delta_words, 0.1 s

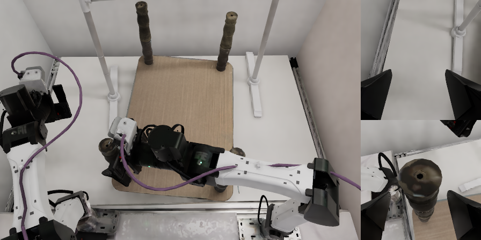R -167 641 260, -95 22 22, 23 4 97, 86. L -389 704 449, -16 52 84, 98 -1 20, 80. Camera 961, 1 87 50, 100 -1 0

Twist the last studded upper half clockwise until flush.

R up 15 near 17 tipaway 1 ccw 21 tipleft 3 L open 1
